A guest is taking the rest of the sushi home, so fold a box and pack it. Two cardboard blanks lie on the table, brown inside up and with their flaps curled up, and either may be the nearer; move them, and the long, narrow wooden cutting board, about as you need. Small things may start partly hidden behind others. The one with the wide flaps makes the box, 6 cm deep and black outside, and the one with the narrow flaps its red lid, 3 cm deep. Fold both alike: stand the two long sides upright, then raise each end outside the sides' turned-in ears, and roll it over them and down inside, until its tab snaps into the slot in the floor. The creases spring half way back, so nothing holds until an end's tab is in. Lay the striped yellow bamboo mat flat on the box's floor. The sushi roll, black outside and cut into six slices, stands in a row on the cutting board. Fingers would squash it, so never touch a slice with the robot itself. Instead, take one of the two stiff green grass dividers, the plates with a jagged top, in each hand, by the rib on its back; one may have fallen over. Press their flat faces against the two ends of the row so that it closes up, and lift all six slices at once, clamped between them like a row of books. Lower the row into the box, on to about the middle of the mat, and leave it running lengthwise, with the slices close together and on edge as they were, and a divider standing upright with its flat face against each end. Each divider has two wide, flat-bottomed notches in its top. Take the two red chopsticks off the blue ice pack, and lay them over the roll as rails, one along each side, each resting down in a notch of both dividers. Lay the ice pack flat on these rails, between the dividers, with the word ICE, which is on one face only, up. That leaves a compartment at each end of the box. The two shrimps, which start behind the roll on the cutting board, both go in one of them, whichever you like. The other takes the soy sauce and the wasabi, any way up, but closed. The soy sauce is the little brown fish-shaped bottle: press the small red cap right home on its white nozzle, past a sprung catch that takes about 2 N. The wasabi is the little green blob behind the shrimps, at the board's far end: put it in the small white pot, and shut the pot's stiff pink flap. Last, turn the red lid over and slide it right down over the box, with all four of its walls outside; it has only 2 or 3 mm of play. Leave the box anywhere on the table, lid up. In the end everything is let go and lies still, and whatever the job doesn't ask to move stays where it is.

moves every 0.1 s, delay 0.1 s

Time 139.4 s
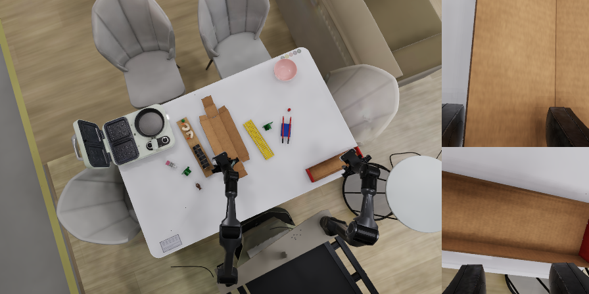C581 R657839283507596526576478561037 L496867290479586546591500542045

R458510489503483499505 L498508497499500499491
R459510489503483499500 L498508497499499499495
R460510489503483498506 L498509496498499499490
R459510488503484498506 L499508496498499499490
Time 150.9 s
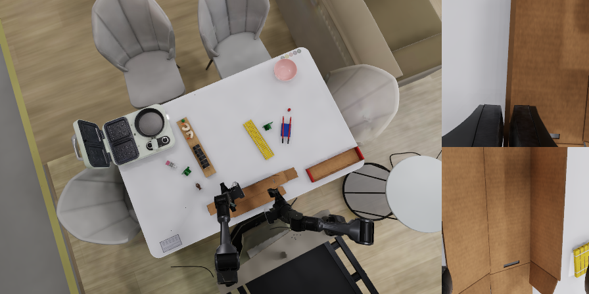C581 R559840241470586541464450579082 L509860244522597510540500408003

L500503510
L500503509
L500502508
L500502507
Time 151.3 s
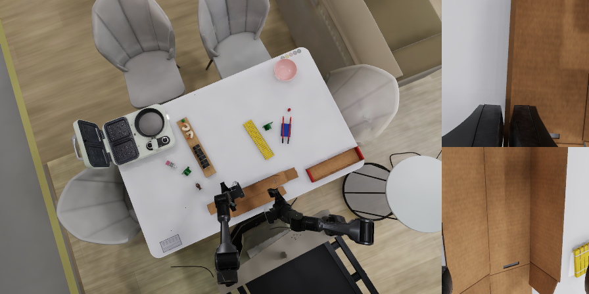C581 R559840241470586541464450579082 L509860244522597509540500408003

L500502507
L500502508
L500502508
L500502506
L499502506
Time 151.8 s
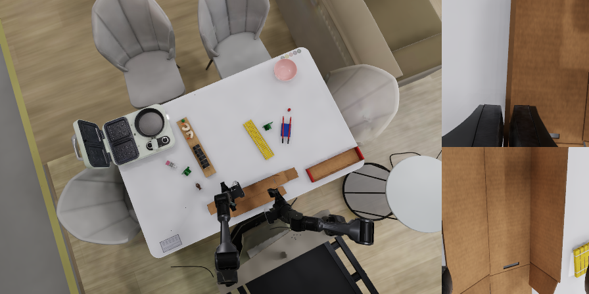C581 R559840241470586541464450579082 L509860244522597509539499408003

L499502506
L500502506
L499503505
L499502505
L500502506
L500502506
L499502505
L499502505
L499502506
L499503506
L499502505
L500502505
L500502506
L499502506
L499502505
L500502505
L500502506
L499503506
L499502505
L499502505
L499502506
L500503505
L500502506
L499502506
L499502505
L500502505
L500502506
L499502506
L499502505
L500502506
L499502506
L499502505
L499502505
L499502506
L500502506
L500502506
L499502506
L499502505
R500513497 L500503504506497501498
R501526495 L501503502511497503498
R501533493 L501503501514498505498
R501532493 L501503501514498505498
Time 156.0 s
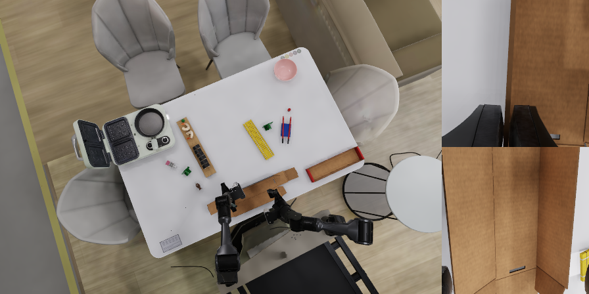C581 R559845240470586541463450578082 L510860244520597514539505408003

R500524495 L501503501512498504498
R500519497 L501503501512498503498
R500516499 L501503501511498503498
R501514500 L500503501511498503498
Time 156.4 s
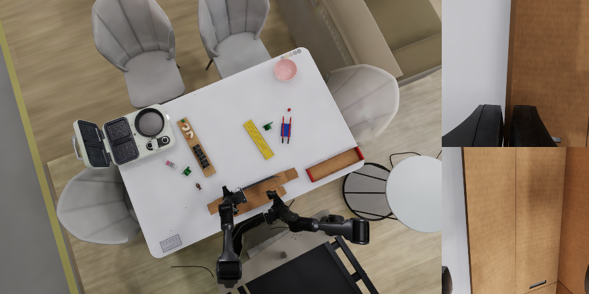C581 R559853238469586541463450578082 L510860242515595526539519410003

R501510501 L500503502508497502498
R502508501 L499502503505497501498
R502508502 L499502504503497500498
R503509502 L499502504502497500498
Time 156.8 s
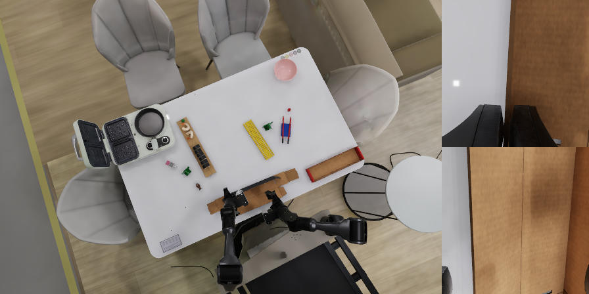C581 R558857238469586541463450578082 L511860242512594532537526411003

R503509503 L498502504502497499498
R503509503500503500500 L498502504502497499498
R503506503500503499500 L498502504502497499498
R504503503500503499500 L498502504501496499498
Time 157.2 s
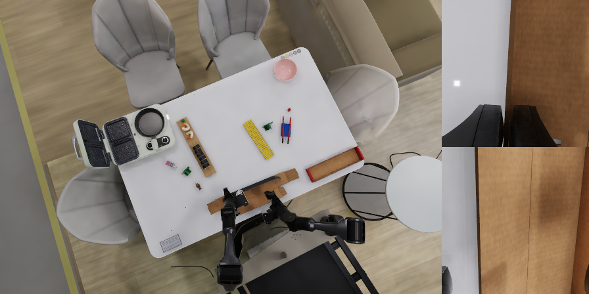C581 R558860238468586540463450578082 L511860242512594532537526411003

R504501503 L498502504502497499498
R504500503 L498502503502497499498
R504500503 L498502504502497499498
R504500503 L498502504502496499498
R504500503 L498502504501496499498
R504500503 L498502504501497499498
R503500502 L498502504502497499498
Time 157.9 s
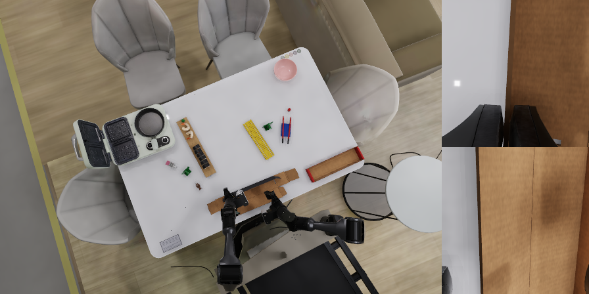C581 R558860238469586540463450578082 L511860242512594533537526411002

R503500502 L498502504502497499498
R503500502 L498502503501497499498
R502500501 L498502504501496499498
R502500501 L498502504501496499498
R502500502 L498502504501497499498
R502500501 L498502504502497499498
R502500502 L498502504502497499498
R502500502 L498502504501497499498
R502500501 L498502504501496499498
R503500501 L498502504501496499498
R500498507 L498502504501497499498
R497495513500502500500 L498502504501497499498
R495493518 L498502504502497499498
R492491519501502500500 L498502504502497499498
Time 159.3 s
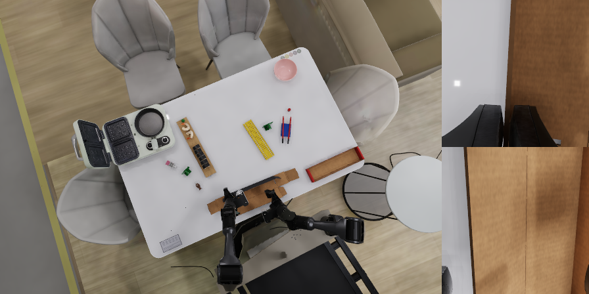C581 R558860239469586541464450579082 L511860242512594533537526411002

R492491519 L498502504501497499498
R492491519 L498502503501496499498
R491489521 L498502503
R490487523 L499502503
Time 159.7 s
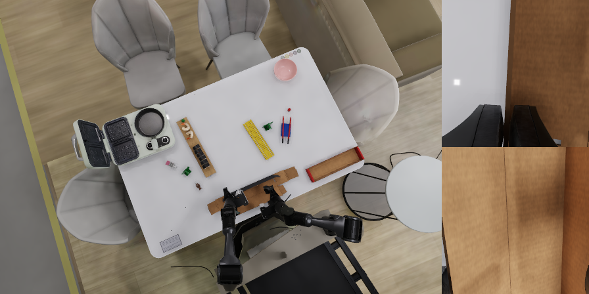C581 R556859244471586541465450579082 L511860242512594533539526412003

R490487523500501501500 L499502502
R489487523 L500502501
R489491522495501500500 L501502500500503501498
R489496521490500498500 L502502499500504501498
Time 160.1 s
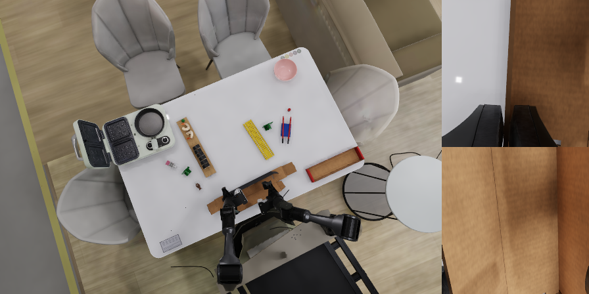C581 R554857250473588540465452580083 L510860244511593536544528414003

R491500518487500496500 L502502498500504501498
R493503515485499496500 L502502498500504501498
R495506508484499496500 L502502498499503501498
R497508503484499496500 L502502498
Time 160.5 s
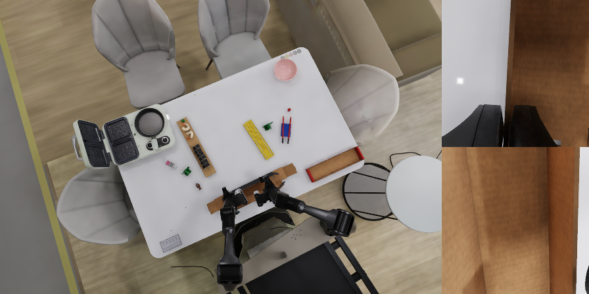C581 R552860255480594527462467587083 L510860244511593536542528414003

R498509498483500496500 L502502498
R498510495483500497500 L501502499
R497504495488500499500 L501502499
R497503496491500500500 L501502499
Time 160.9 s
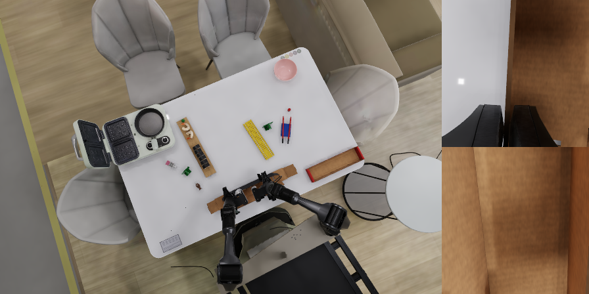C581 R553866255487599510460486591083 L510860243511593535540528413003

R496502497493501500500 L500502499
R497503497493501499500 L501502499
R497501497495501500500 L500502499
R498500496495501500500
